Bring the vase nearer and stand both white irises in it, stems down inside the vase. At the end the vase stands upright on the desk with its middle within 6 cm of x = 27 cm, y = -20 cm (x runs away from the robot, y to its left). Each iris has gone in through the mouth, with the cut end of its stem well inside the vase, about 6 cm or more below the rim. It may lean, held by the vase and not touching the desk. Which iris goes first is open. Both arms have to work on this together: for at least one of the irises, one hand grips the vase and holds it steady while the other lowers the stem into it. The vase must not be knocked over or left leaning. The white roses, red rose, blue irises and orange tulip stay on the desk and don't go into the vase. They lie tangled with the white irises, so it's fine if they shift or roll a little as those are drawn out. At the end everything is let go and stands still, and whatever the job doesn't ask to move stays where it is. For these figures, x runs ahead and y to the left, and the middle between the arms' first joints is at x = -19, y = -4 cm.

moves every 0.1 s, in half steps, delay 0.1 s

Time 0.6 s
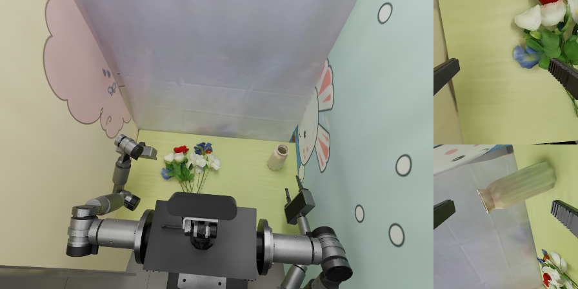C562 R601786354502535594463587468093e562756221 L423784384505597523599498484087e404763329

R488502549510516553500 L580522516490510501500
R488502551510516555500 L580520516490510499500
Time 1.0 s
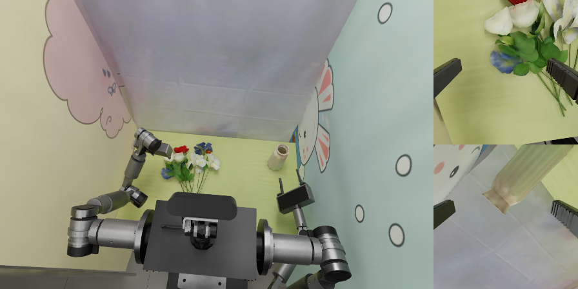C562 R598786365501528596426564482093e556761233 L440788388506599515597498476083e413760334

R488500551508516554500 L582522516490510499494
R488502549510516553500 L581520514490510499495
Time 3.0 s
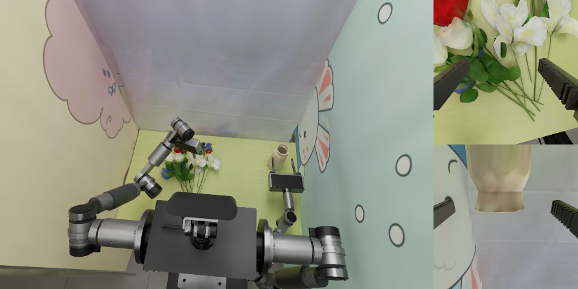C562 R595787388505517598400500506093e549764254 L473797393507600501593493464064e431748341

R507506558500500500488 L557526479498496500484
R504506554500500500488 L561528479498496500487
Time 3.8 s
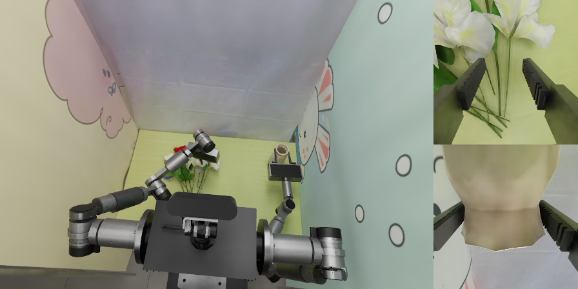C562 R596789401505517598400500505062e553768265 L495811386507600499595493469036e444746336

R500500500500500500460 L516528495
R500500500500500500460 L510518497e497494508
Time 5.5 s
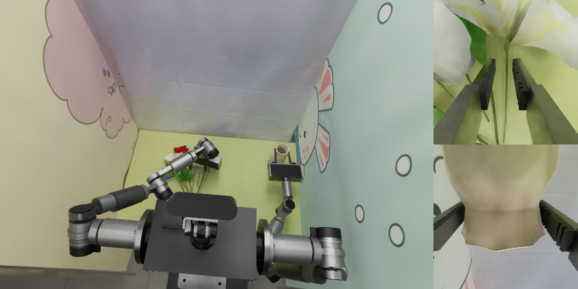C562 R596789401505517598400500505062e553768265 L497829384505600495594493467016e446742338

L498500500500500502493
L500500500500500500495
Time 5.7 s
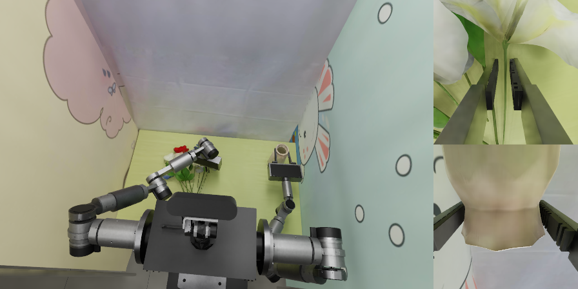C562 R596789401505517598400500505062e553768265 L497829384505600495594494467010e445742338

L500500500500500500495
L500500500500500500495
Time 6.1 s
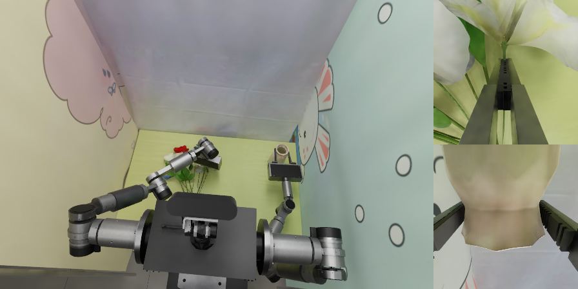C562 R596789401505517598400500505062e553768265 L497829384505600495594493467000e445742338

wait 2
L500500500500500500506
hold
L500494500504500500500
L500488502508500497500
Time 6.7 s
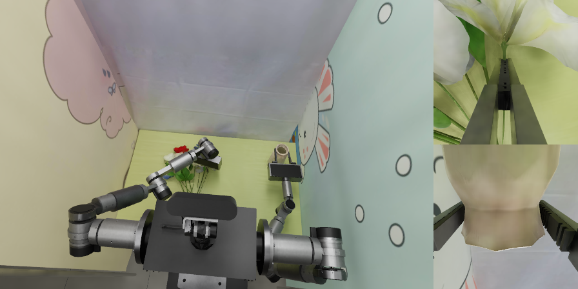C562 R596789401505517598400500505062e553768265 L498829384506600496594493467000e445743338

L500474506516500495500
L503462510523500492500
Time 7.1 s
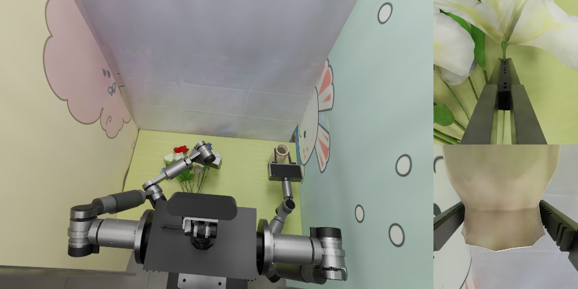C562 R596789401505517598400500505062e553768265 L499821386511599510594493465000e439753333

L503442512525500492500
L501442508521500492500
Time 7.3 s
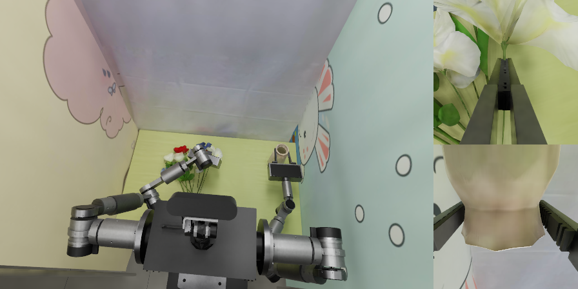C562 R596789401505517598400500505062e553768265 L500814388515597521593493465000e435757330

L498458504514500495500
L498476500506500498500
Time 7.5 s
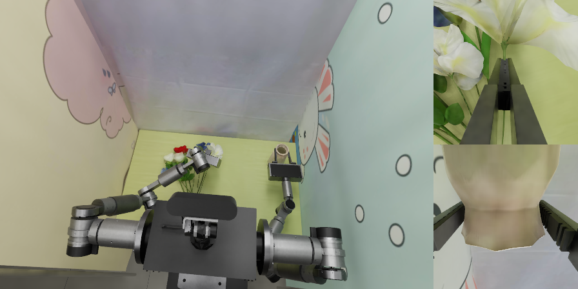C562 R596789401505517598400500505062e553768265 L500808389518594528593493464000e433759329

L500488500
hold
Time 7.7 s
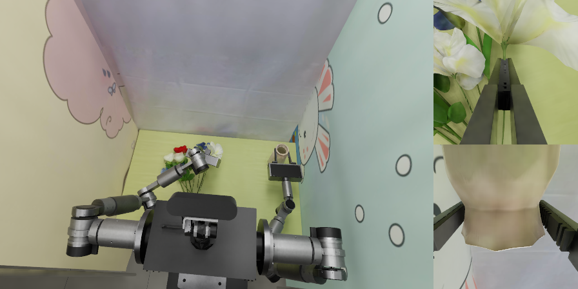C562 R596789401505517598400500505062e553768265 L500806389519594529593493464000e433759329

hold
hold
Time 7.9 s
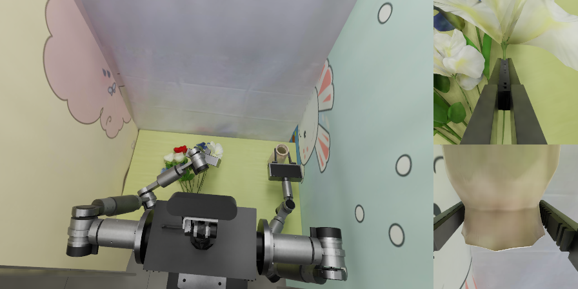C562 R596789401505517598400500505062e553768265 L500806389519594529593492464000e433759329

R500496500 L506486500504504498500
R500490500 L512472499505508494500
R492484499500498500490 L522444498511516487500
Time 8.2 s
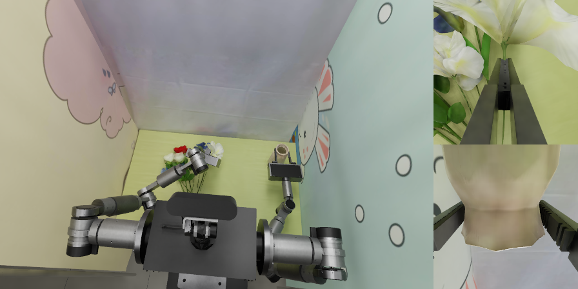C562 R596789401505517598400500506062e553768265 L501804389521593530592492462000e432760329

R484480495500496500490 L532420497516522481500
R461486489500488500490 L542400495520528476500e491508493
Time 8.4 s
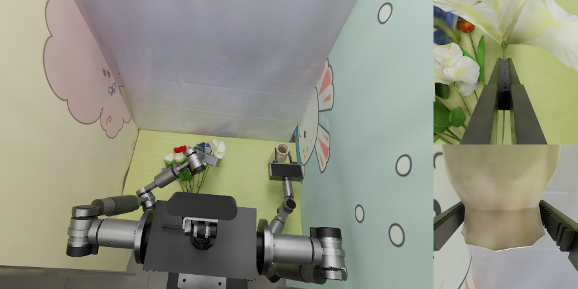C562 R595787401505517598400500505062e553768265 L504797389528590533589489455000e431760329

R443494485500482500490 L548384494524532474500e496504496
R434500481500478500490 L550380494524532470500
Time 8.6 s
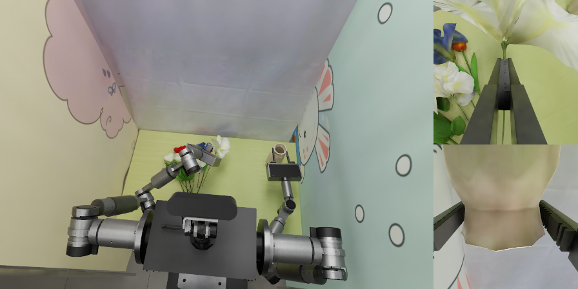C562 R590786399499516599400500499062e553767263 L508785388540584537581485444000e430761328

R428500482500476500490 L550380494524532470500
R426500482500478500490 L556388496524532472500
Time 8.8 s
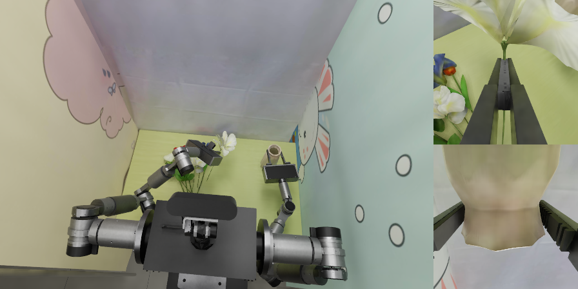C562 R582786397490516598400500490062e553767261 L514772387555575538571482432000e429760329

R426500480500478500490 L562394497526532472500
R426500480500476500490 L576406500526534470500
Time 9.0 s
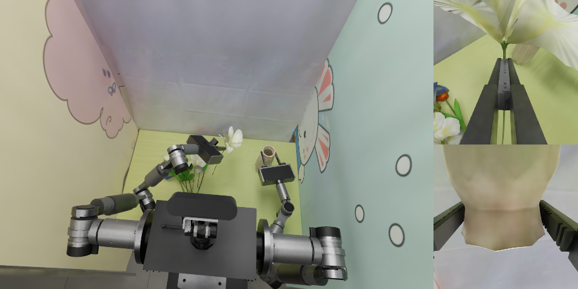C562 R574785395482516597402499482062e553767259 L521759386567564537560482422000e428759331

R426500480500476500490 L589420503524534470500
R428502480500478498490 L596430502524534470500e515486509
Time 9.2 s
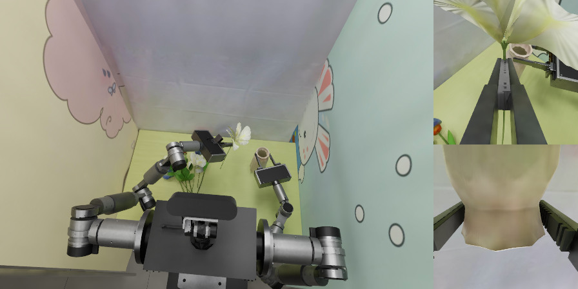C562 R566785393473516595404500473062e554767257 L530750386579553533547484413000e427758333

R430502480500478500490 L603436504526534468500
R447504484500484500490 L591444503522530472500
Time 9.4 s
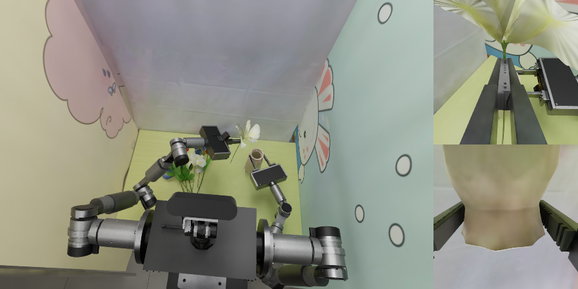C562 R558785391465516592406500465062e554767256 L540743387588540526533489406000e429756334

R463510491500488500490 L578450502518526476500
R480514496500494500490 L554464502513518483500
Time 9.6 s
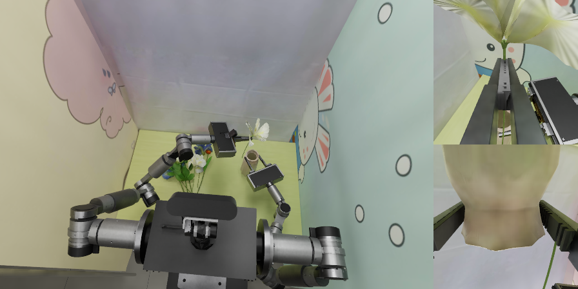C562 R553786390460516590409500460062e554768255 L550738387594530518521494402000e430753337

R496514498 L532478501507510489500
R500512500 L516488501502504496500
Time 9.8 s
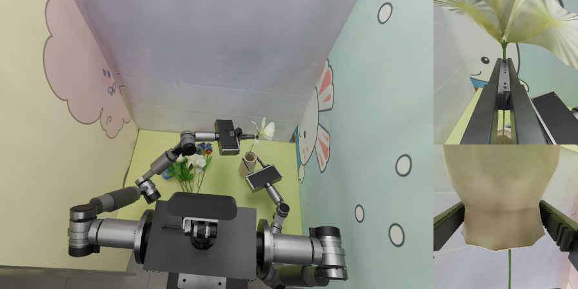C562 R551788389459517589409500458062e555768255 L555735387596524514515497401000e432751339

R500510500 L504494500
R500504500
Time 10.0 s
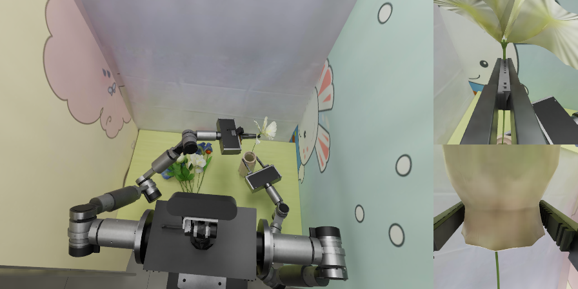C562 R551789389458516589409500458062e555768255 L556734387596523513514497401000e432750339

R500502500
hold
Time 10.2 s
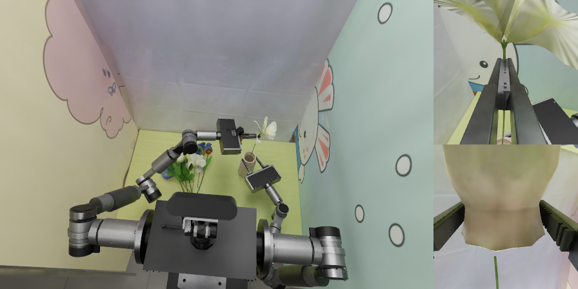C562 R551789389458516589409500458062e555768255 L556734387597523513514497401000e432750339

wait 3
L500508500500500502500
L502516502498502504500
L502530504496502506500
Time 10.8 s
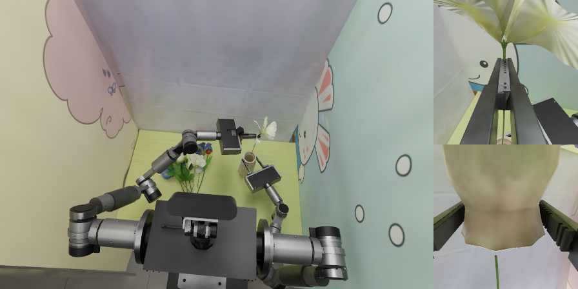C562 R551789389458516589409500458062e555768255 L556734387596523513514497401000e432750339

L502542502496500506500
L502552500496500506500
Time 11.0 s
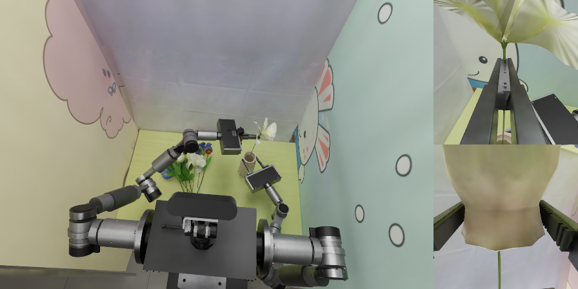C562 R551789389458516589409500458062e555768255 L557738388596526512514496401000e432749340

L502562500
L502568500498500504500
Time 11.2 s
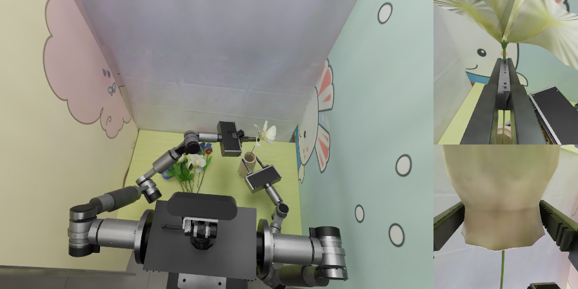C562 R551789389458516589409500458062e555768255 L557744388595528512513495401000e432751339

L500572500497500508500
L500574500497500508500
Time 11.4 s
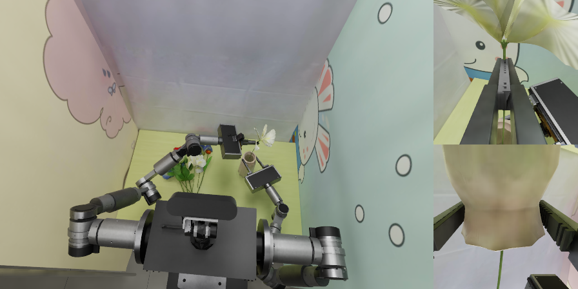C562 R551789389458516589409500458062e555768255 L557752388595530511513495401000e432752337

L500576500497500508500
L500576500497500508500
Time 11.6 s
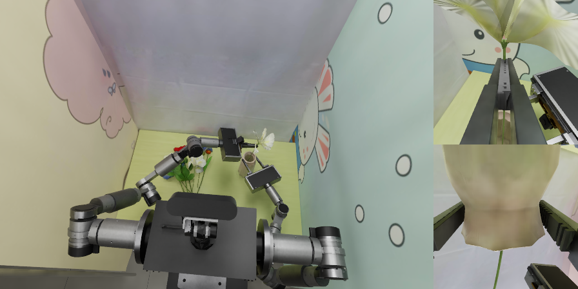C562 R551789389458516589409500458062e555768255 L557760388594534511514494401000e432753336

L500574500497500508500
L502566500496500506500
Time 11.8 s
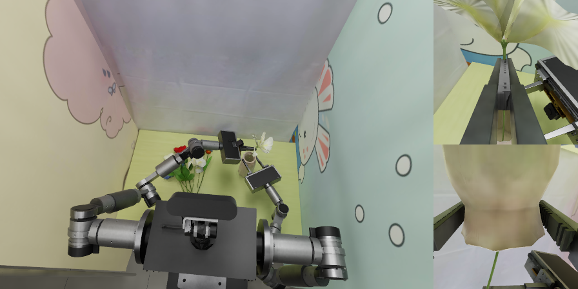C562 R551789389458516589409500458062e555768255 L557769388592537510514493401000e432754335

L500558500496500506500
L500542500
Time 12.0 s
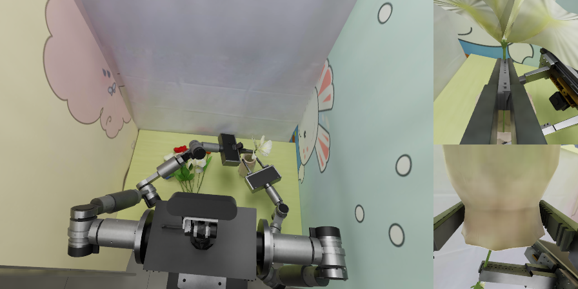C562 R551789389458516589409500458062e555768255 L557776388591540510514492401000e432754335

L500530500
L500518500
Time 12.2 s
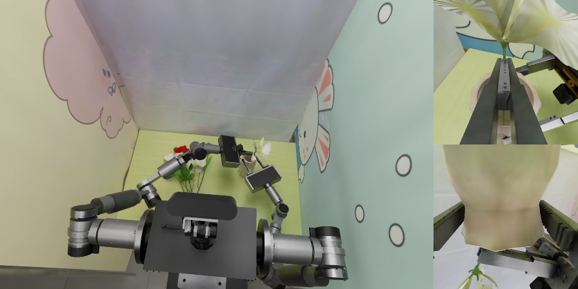C562 R551789389458516589409500458062e555768255 L557780388591541510514492401000e433754335

L500512500
L502506500
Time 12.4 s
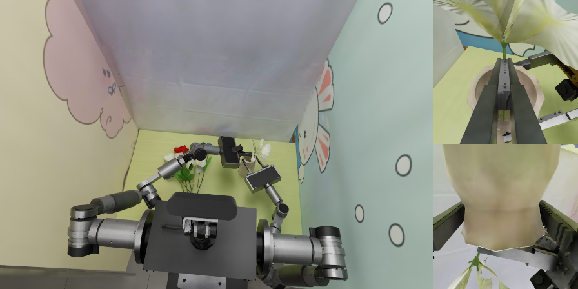C562 R551789389458516589409500458062e555768255 L557782388591541509514492401000e433755334

hold
hold
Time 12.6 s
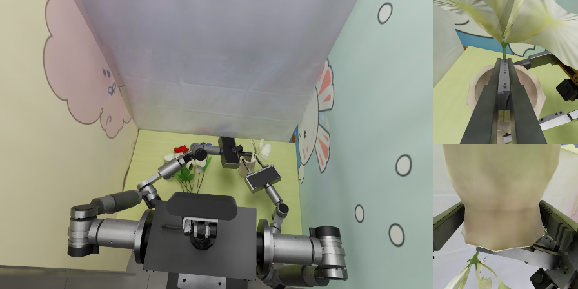C562 R551789389458516589409500458062e555768255 L557783388591541509514492401000e433755334

hold
hold
L500500500500500500516
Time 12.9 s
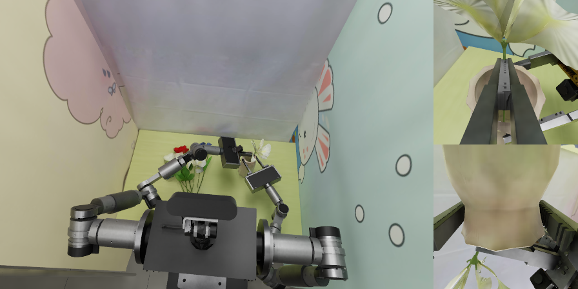C562 R551789389458516589409500458062e555768255 L557783388591541509514492401000e433755334

L500498500500500500516
L500500500500500500508
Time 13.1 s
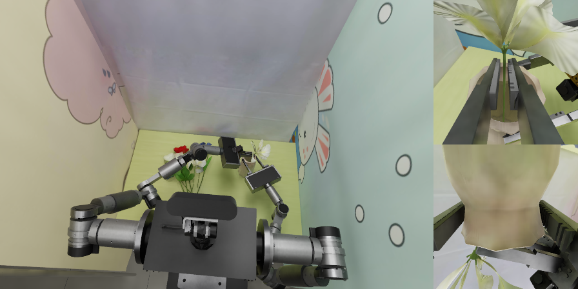C562 R551789389458516589409500458062e555768255 L557783388591541509514492401012e433755334

hold
hold
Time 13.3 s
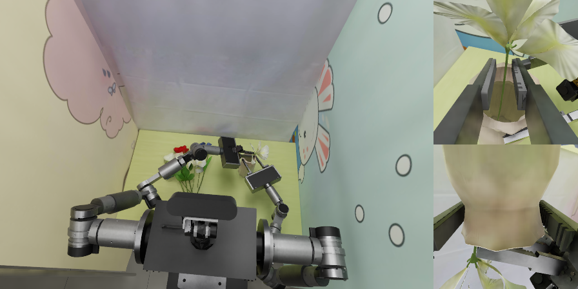C562 R551789389458516589409500458062e555768255 L557783388591541509514492401016e433755334

hold
hold
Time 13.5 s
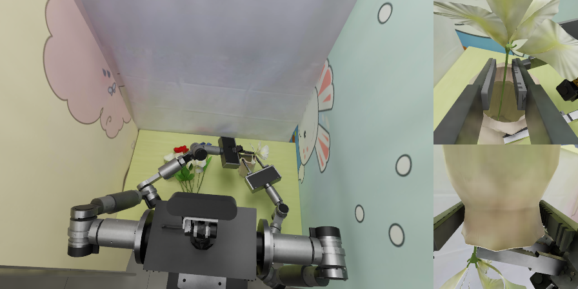C562 R551789389458516589409500458062e555768255 L557783388591541509514492401016e433755334

hold
L492496499498498502500
L484492499496496502500
L468486497495494506500
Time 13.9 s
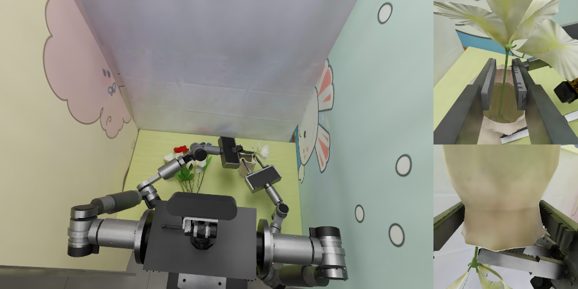C562 R551789389458516589409500458062e555768255 L557781388591541510515491402016e432755334

L452482496491490511500
L437484495489484513500
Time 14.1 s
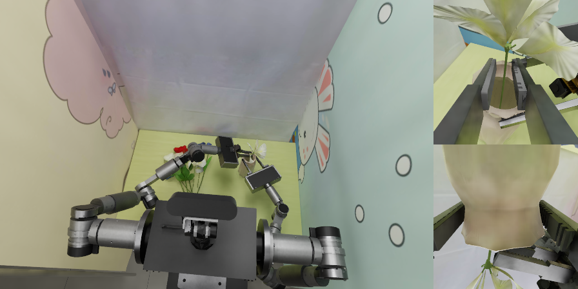C562 R551789389458516589409500458062e555768255 L552779387589544512519488403016e430757333

L429488494485480517500
L423502494480474524505
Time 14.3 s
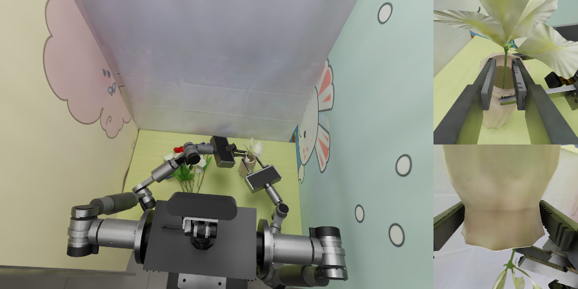C562 R551789389458516589409500458062e555768255 L545777387586549515526484405016e427759332

L421512496476470526505
L421524494472466528505
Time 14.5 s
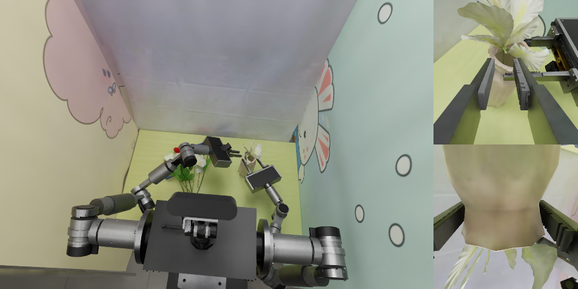C562 R551789389458516589409500458062e555768255 L537777386579559519538478410019e425760331

L419532494469462533500
L419534494469462533500
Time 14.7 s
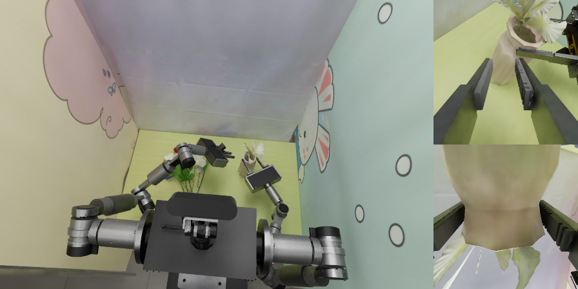C562 R551789389458516589409500458062e555768255 L527781386568570522554473420023e426760330

L421530494469462533500
L419532492469462533506
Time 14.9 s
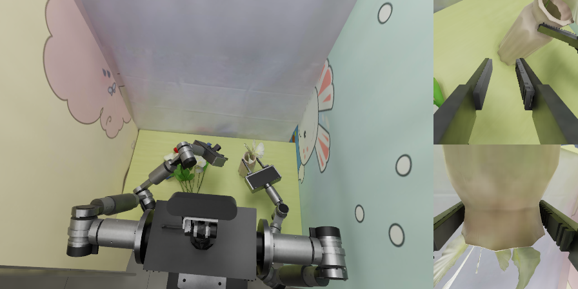C562 R551789389458516589409500458062e555768255 L518785385555581522568472433023e429759331

L419532494469462533506e537478507
L421534494469462533500e535476509
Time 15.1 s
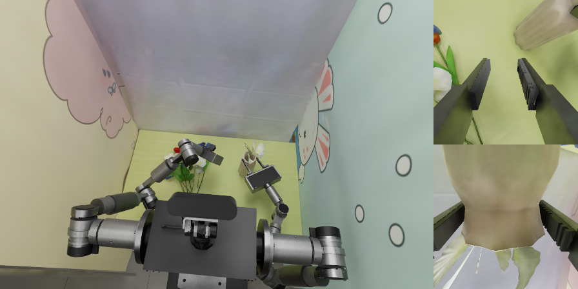C562 R551789389458516589409500458062e555768255 L509789384541589519581474447028e432757332

L425532492470462530500
L429542496474468528500
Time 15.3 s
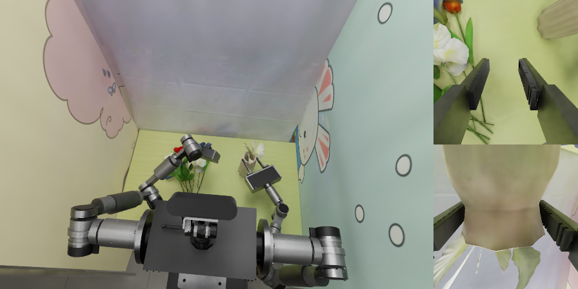C562 R551789389458516589409500458062e555768255 L500793383527595513591479464029e435754333

L434552499476472524500
L440560501478474520500
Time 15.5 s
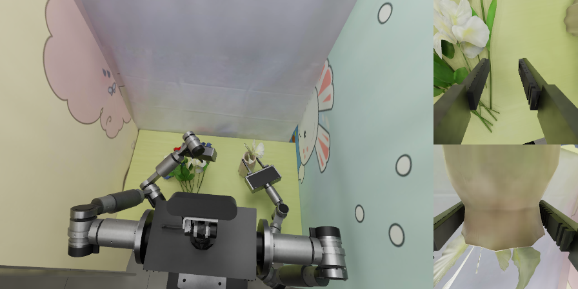C562 R551789389458516589409500458062e555768255 L493798383516599506596486477029e437752335

L446568502481478518500
L454562502485482515500
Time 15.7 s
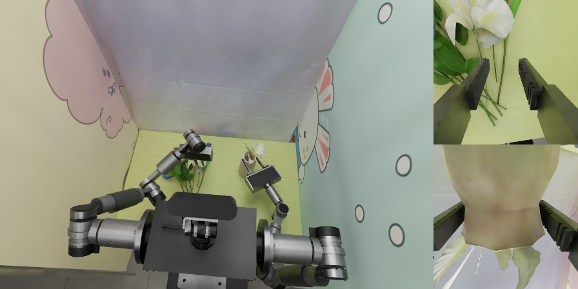C562 R551789389458516589409500458062e555768255 L486805383508600498599491487029e436751336

L460554503487486513500
L472536502493490509500
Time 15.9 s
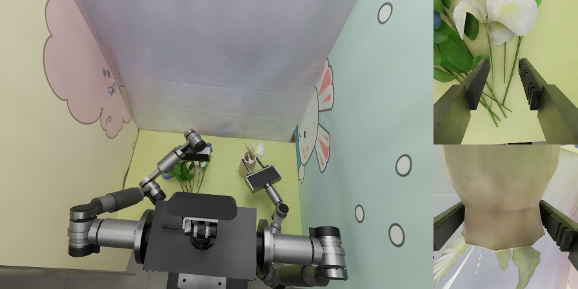C562 R551789389458516589409500458062e555768255 L482811383503600493600496493029e436750337

L484522501496494506500
L494512500
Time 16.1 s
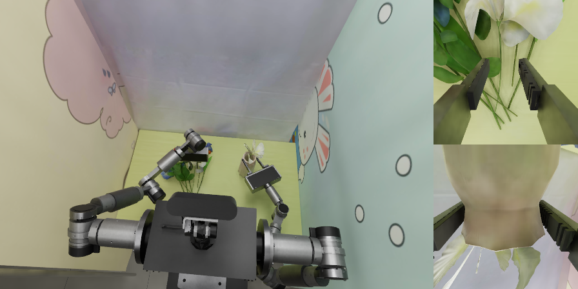C562 R551789389458516589409500458062e555768255 L479815383500600491600499497029e436750337

hold
hold
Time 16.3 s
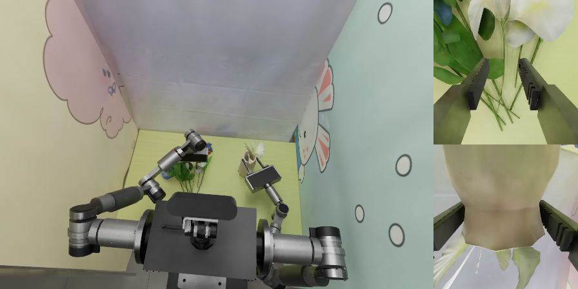C562 R551789389458516589409500458062e555768255 L478816383499600490600501497029e436749338

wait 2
L498510498500498500495
L498520498500498500495
